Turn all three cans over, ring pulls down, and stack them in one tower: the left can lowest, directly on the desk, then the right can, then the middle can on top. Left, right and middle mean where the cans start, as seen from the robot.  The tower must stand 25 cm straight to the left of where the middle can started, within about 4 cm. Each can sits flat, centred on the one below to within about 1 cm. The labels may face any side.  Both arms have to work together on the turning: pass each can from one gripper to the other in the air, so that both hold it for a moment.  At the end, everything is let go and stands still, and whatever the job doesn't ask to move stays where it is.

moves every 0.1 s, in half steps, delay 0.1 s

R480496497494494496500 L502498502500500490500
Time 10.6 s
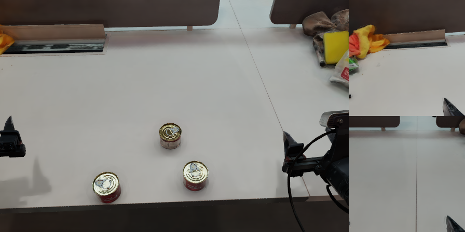C547 R566606336485527595599501516088 L410593334477508597596515522088

R460490494488488491500 L504498506501502482500
R442482489487486487500 L508492508503502474500
R436482489487488485500 L510484510505502472500
R440486489487490487500 L510482510505502472500
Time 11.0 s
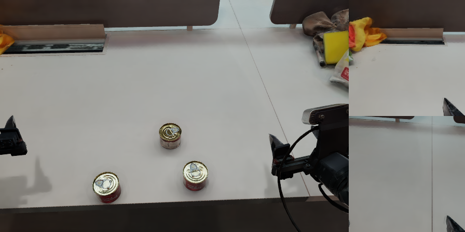C547 R554605334476537590596495528088 L411595336478513597598502522088

R442486491486492489500 L510484510505502472500
R434488491486492489500 L511484513507502474500
R430488489486490489500 L513482513507502474500
R456490494492496494500 L510482510507502480500
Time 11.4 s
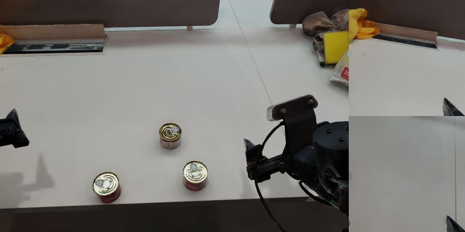C547 R539603331471549582592490538088 L413594338482515597597485521088

R454492494492496494500 L506482510505500480500
R440496491488492491500 L507482512505500478500
R428494489486488491500 L511480515505502476500
R452496492492494494500 L510482510505502482500
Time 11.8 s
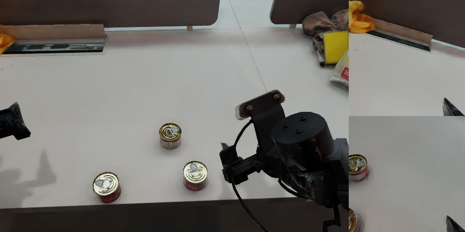C547 R529603329469556577588487545088 L414593340483517597594474521088

R452498492492494494500 L510484510505502480500
R440500491488492489500 L511484513505502478500
R426500489486488489500 L513482515507502474500
R450502490490492494500 L511482513507502480500
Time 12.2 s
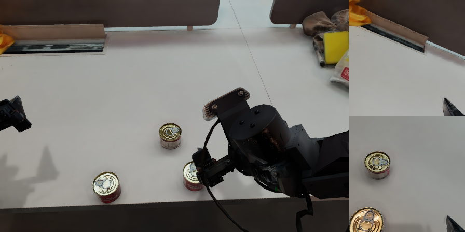C547 R517603327468564570584485552088 L415592342485518597589460521088

R450506488488490493500 L511482513505502480500
R439508487486488491500 L511480513505502478500
R425508485484486489500 L513480515505504476500
R449506488488490491500 L510484510505502482500
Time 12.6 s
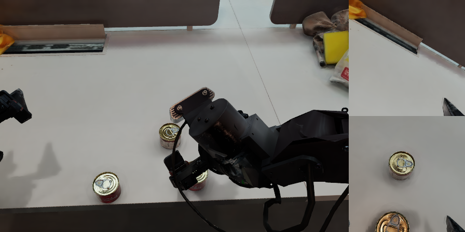C547 R506604325467570563579484559088 L417591344488519597584450520088

R450508488488490491500 L512484511505502480500
R441512485486488489500 L509484512505502478500
R427514483484486489500 L511482515507502474500
R451512486488490493500 L510482510507502482500
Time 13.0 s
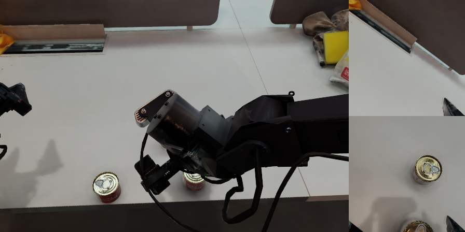C547 R494606323467577555574485566088 L419591345491520598577440519088

R453514486488488491500 L510482510505502480500
R441516485485486487500 L510482510505502474500
R437516483485484487500 L512484511505504474500
R439518483483480485500 L511482513505504470500
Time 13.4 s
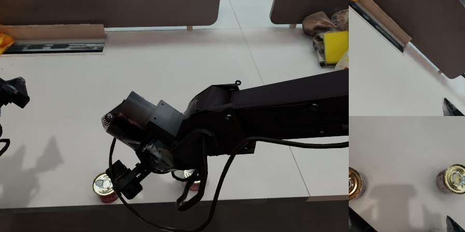C547 R482610321468584544567487573088 L421590347495520598567428518088

R443520483481480483500 L509482512505502468500
R459516484485484485500 L508482510505502474500
R471516487485484485500 L508484506505502476500
R473512487485482485500 L506486506505502478500
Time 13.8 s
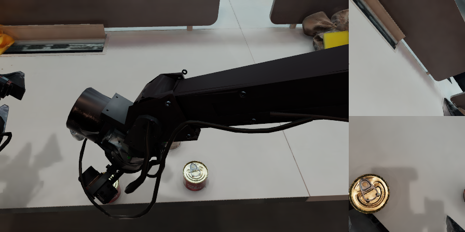C547 R473613319472590532558490581088 L422589349499520598555418517088

R474512489485484487500 L506486506505502480500
R486510491488488489500 L504486506505502486500
R490508492488488489500 L504486504505502488500
R490506494488488489500 L502486502504502490500
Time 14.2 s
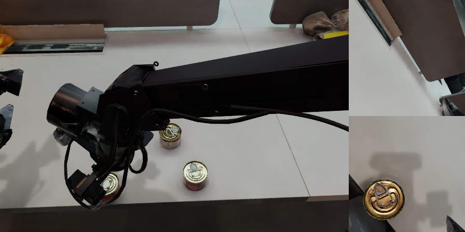C547 R469614318475594524552492585088 L423589349500520598548414517088

R490506492486486489500 L502488502504502492500
R492506492487486487500 L504488504504502492500
R494506492485484485500 L504488504504500494500
R494508492481482483500 L502490502
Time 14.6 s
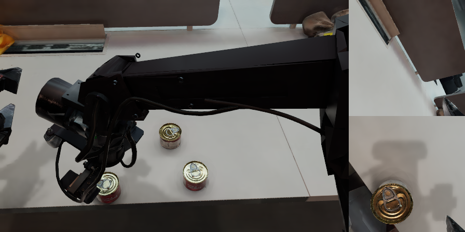C547 R466615318480597513543496590088 L423589350502519598544412516088

R500506492483482485500 L500490502
R506504490485486487500 L500490502
R508500490490492492500 L500490500
R506500492494496496500 L500492500
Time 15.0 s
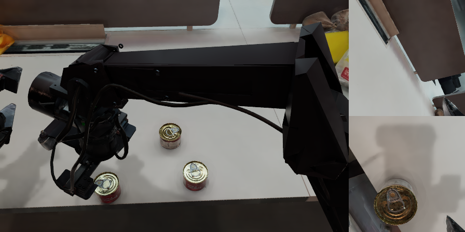C547 R466616317485599505537501593088 L423588349502518598543411516088

R506498494 L500492502
R502498496 L500494502
R504498496 L500494502
R504498496 L498492502
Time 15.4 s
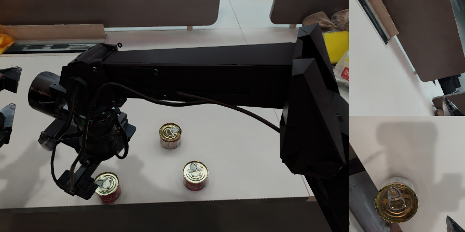C547 R466616317485599505537501593088 L423589350502519598543411516088

R504498496 L498492502
R504498496 L500492500
R504500496 L500492500
R502498496 L500492502
L500494502
L500494502
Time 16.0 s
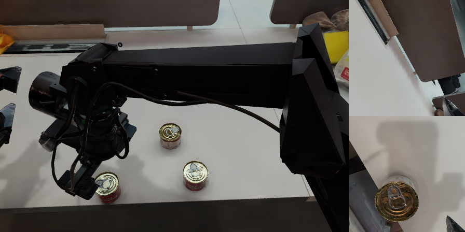C547 R466616317486599504537501593088 L423589350502519598543411516088

L500492502
L500492500
R500522498 L500492500
R500546498 L500492502
R498560498 L500494502
R492560502 L500494502
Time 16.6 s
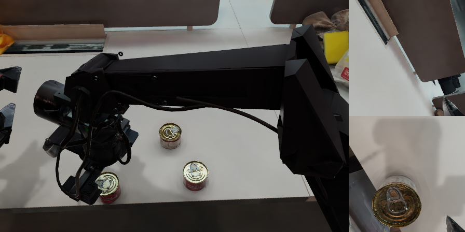C547 R467622316487599504537501593088 L423589350502519598543411516088

R490548502 L500492500
R492536504 L500492500
R494520502502500502482 L500494502
R498514502502500500482 L500496502
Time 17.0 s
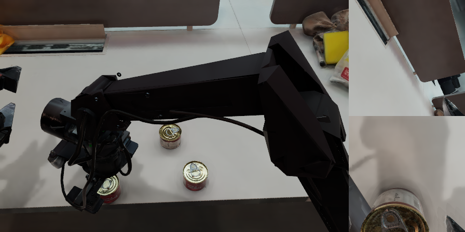C547 R466629316486599504536501593081 L423588349502518598543411516088

R500508502500500500473 L500494502
R500506500500500500482 L500492500
R500506500500500500475 L506492504500508496500
R500506500500500500483 L512494507496516492500
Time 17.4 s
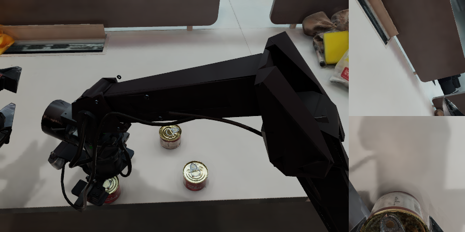C547 R465630316485599504536502593053 L423588350502519598543411516088

R504496502500500500486 L528494509495524486500
R506486502500500500486 L536496510491528484500
R512468507502500510486 L544496510491532482500
R516448511501500520490 L550496508491532482500
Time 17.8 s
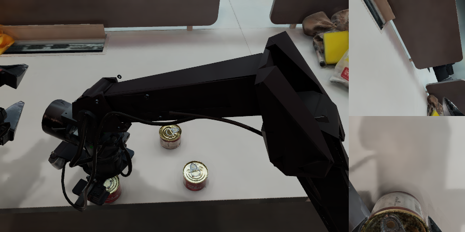C547 R467629316485599504536502593053 L428589352520523595537408515088

R515432523502500536490 L556496507491532482500
R515430531502498544490 L558496505491530482500
R518434537502498546490 L562496503491530482500
R520434543504498548490 L564496501491530482500
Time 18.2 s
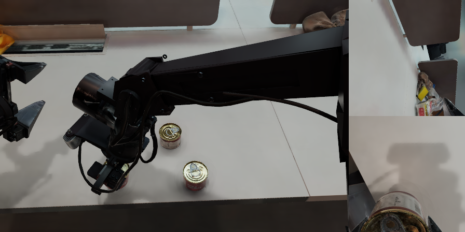C547 R473617321463593504535510593053 L439590353540527588529406516088

R509454526505498532490 L542492502495520488500
R507454526503496532490 L542490500497520488500
R517450531502496538490 L552492498495524486500
R515458531503498530490 L540492498497520488500
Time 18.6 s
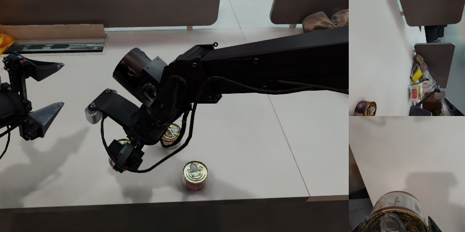C547 R478609328444582505533517593053 L449591352555528578522404519088

R510454535504498534490 L540490498497520488500
R517452531502494542490 L552490496495526484500
R524442543502498548490 L562490493493530482500
R518438545506498550490 L562490491493532480500
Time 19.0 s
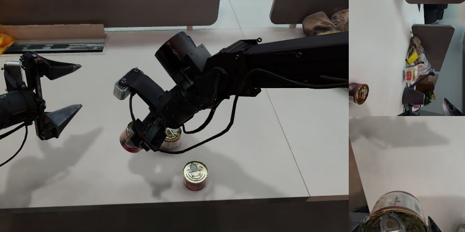C547 R484602336426567506529524592053 L459591351569527567516404522088

R512442537506494550490 L558488491493530480500
R512444535506494550490 L557488487493530480500
R509446530506494550490 L551488486493532482500
R505446524504494550490 L547488486493530482500
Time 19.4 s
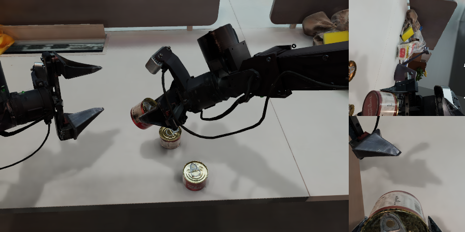C547 R487597342412547506522529593053 L468591350581523554510404526088

R499456514504496534490 L531488489497520488500
R496462510505496532490 L527488489497520486500
R496468508502496534490 L526490491495522486500
R498470508503496532490 L522490491497520488500
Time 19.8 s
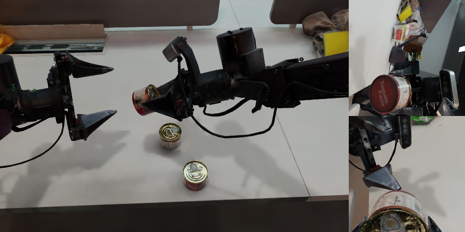C547 R487591344404526505514533594053 L474591348590518541505405530088

R498468508505498530490 L521488489497520488500
R496470506505498530490 L518490491497520488500
R496472502503498532490 L519490489497522486500
R498476502503498524490 L512488491498516490500
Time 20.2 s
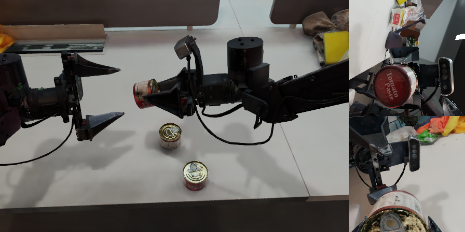C547 R487589346401510505508534594053 L477591346595512530502406534088

R498476500505498526490 L512488491498518490500
R498478500505498532490 L514490491495522488500
R498480500505500530490 L510492490495522488500
R500476500505500526490 L506490492496518490500
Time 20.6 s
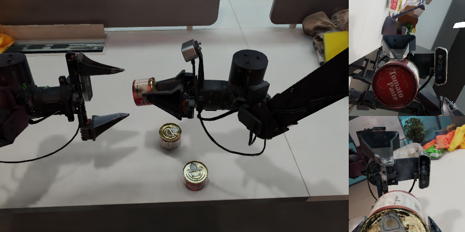C547 R486588346400496505503535594053 L479590345598508520499407537088

R502478500505500516490 L504490494500510494500
R502484498504500508490 L502494496
R502488498 L500494496
R502492500 L500498496
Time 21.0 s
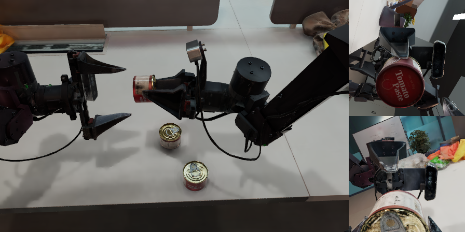C547 R487586346401490504500534594053 L480589345598505517498407538088

R502492500 L500498496
R502492500 L500496496
R502492500 L500498496
R502492500 L500498496
R500494502 L500498496
R500496502 L500498496
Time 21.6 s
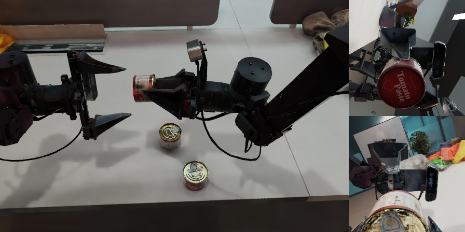C547 R487586346401489504500533594053 L480589345598505517498407538088

L500498496
L500498496
L500498496
hold
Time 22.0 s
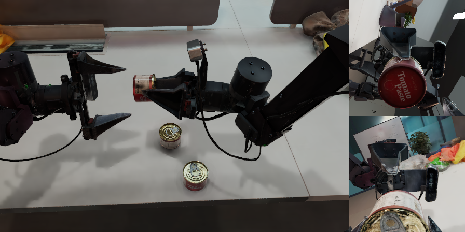C547 R487586346401489504500533594053 L480589345599505516499407537088

hold
hold
hold
hold
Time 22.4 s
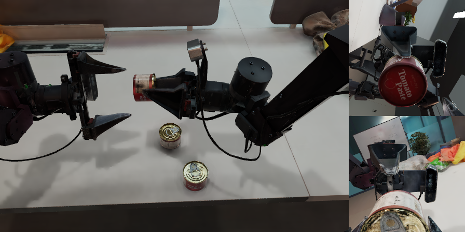C547 R487586346401489504500533594053 L480589344599505516499407537088

hold
L516498507
L531496515
L541498518
L539500518
L529500513500498500489
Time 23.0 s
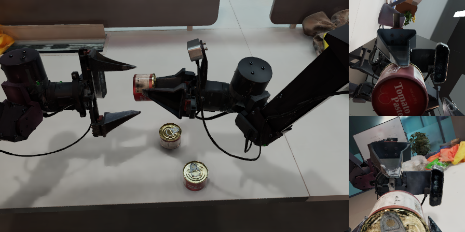C547 R487585346401489504500533594053 L486589346599505515499407537088

L522498511500498500489
L514498509500496500476
L510500506500498500481
L504500506502498500472
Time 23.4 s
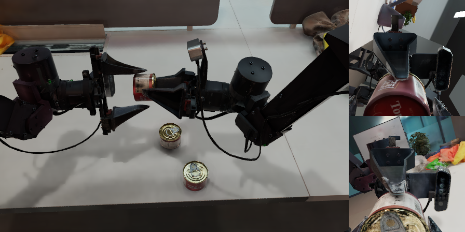C547 R487585346401489504500533594053 L489589347599505515499407538060

L502500506502498500481
L502504502498498502486
L504504502498498502486
L504504502498498502486
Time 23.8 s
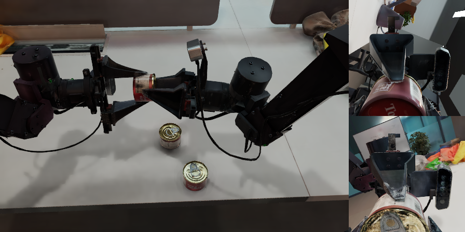C547 R487586346401489504500533594053 L489588348599504516498407537052

L504504502
R500498500500500502514 L504504500
L504504500
R502500500500500500519 L502504502
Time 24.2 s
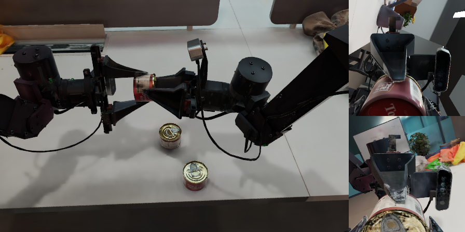C547 R487584346401487505500531595067 L490589348599505516499407538052

R502508498496500498510
R510510498496500496519 L490500502
R520510499496500498515 L478502501
R534512494495498486508 L460506500502500510490
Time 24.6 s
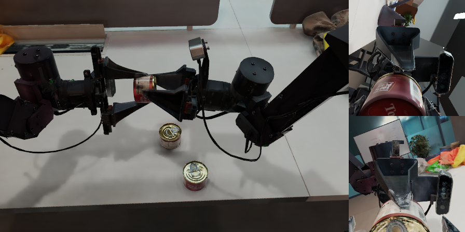C547 R488584346401487505501531595087 L488590348598506516499408538052

R545514488495498476500 L448510498503502522490
R551522478496496464500 L438520497502504534490
R553538472494496456500 L432534493502504542490
R552550462492496454500 L431544485500504544490
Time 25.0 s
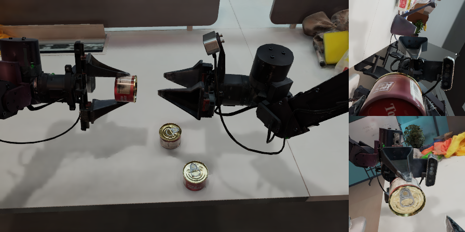C547 R497584344400505507508530595087 L476592350596523517516408537052

R548558456490496454500 L431548481500506544490
R534546465491496468500 L455532484501506530490
R530548463493498470500 L455534486501506530490
R530550457496498466500 L446536492502504534490
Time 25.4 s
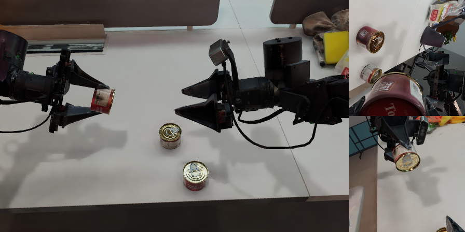C547 R505592338405530507516529594087 L463600348587547516540416536052

R524538463495498472500 L456530494501504528490
R522544463493498468500 L456534492499504530490
R520550457494498464500 L450540494500504536490
R516538465493496474500 L460530494499502526490
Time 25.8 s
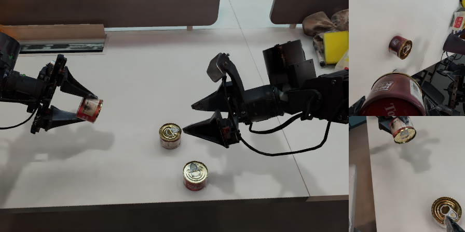C547 R508598333412547508522526594087 L454606348576563516555424535052

R516542467493498472500 L464532492499504528490
R514546463496498464500 L458538494498504534490
R514554461494498456500 L450546498500502544490
R514552465494498456500 L454544498500502544490
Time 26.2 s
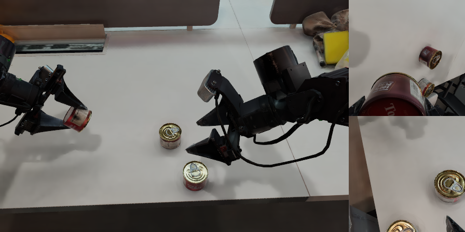C547 R510605328424564507527521594087 L446613348561578515570438535052

R511538476493500472500 L472528499499502528490
R511536478491500472500 L480524499499502528490
R509534480491500470500 L480526499499502532490
R509530480491500472500 L482524499499502528490
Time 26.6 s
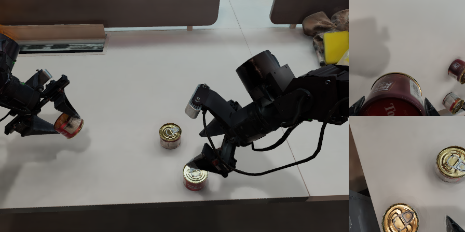C547 R511611326438578508530515594087 L440619348544589515582454534052

R511528482491500472500 L484522499499500528490
R509526484491500472500 L488522497499500528490
R511526484491500472500 L488520497499500528490
R511520484493500480500 L490514498497500520490
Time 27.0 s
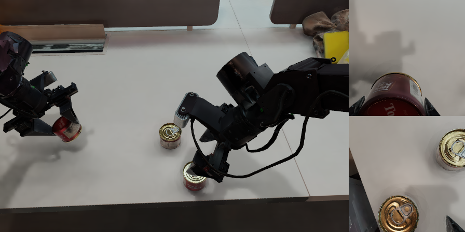C547 R512615325451587507533510594087 L438622349529594516589468532052

R511518484493500476500 L490512500497498524490
R509520484491500468500 L490514500499500532490
R511518484491502470500 L490510502501500530490
R515518485491502468500 L490508502501498532490
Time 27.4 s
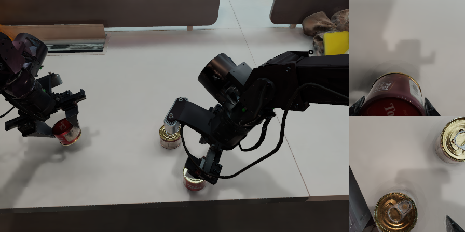C547 R511617325465593508534505594087 L437624349513598515593482531052

R515516485492502464500 L490506502500498536490
R515514485491502468500 L490504502499498532490
R517510485491502474500 L488502499499498526490
R517508485491502484500 L488500495497498516490
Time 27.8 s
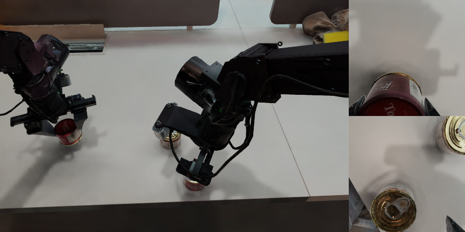C547 R512618325482598507536500593087 L436625350497599516595498531052

R515506485492500492500 L490498496498498510490
R513506485492500494500 L494498496
R511506486492500496500 L494498496
R511506486492500496500 L494498496
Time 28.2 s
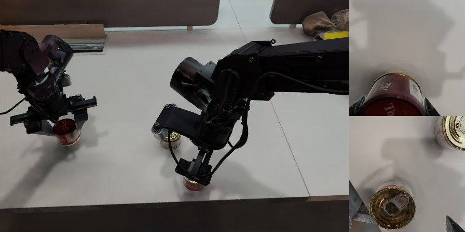C547 R512618325483598507536499593087 L436625350494599516595500532052

R511506486492500496500 L494498496
R509506486492500496500 L494498496
R509506486492500496500 L494498496
R507504488494500498500 L492498496
R504502490 L492500496
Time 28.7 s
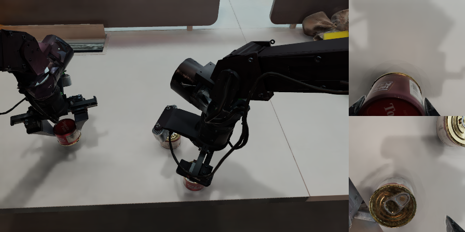C547 R513619324485599506536500593087 L436625350494599516595501532052

R504502490 L494500498
R504502490 L496500498
R504502490 L496498498
R504502490 L496498498
R504502492 L496498498
